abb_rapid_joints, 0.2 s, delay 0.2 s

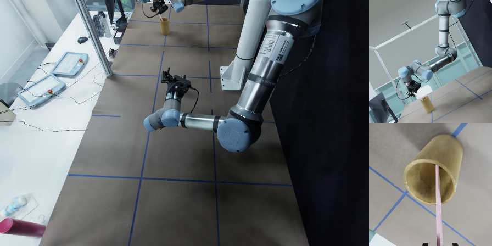R joints 63 -65 90 -105 91 -99, 665 -621 201, 15 -62 -77, 79 55 -29, 32. L joints -58 -109 -71 -243 -127 -20, 436 341 344, -2 -100 0, -88 2 -47, 88. Camera 372 1118 1010, 2 -57 -82, -100 -3 1
T_ROB_R: MoveAbsJ [62.9,-64.9,89.5,-105.0,90.8,-99.3], vmax, fine, tool0;
T_ROB_R: g_MoveTo 31.7;
T_ROB_L: MoveAbsJ [-58.2,-108.7,-71.1,-242.9,-126.5,-19.9], vmax, fine, tool0;
T_ROB_L: g_MoveTo 87.6;

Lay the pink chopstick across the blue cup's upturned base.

T_ROB_R: MoveAbsJ [62.1,-66.0,87.4,-101.9,90.7,-98.6], vmax, fine, tool0;
T_ROB_R: g_MoveTo 27.8;
T_ROB_L: g_MoveTo 87.5;
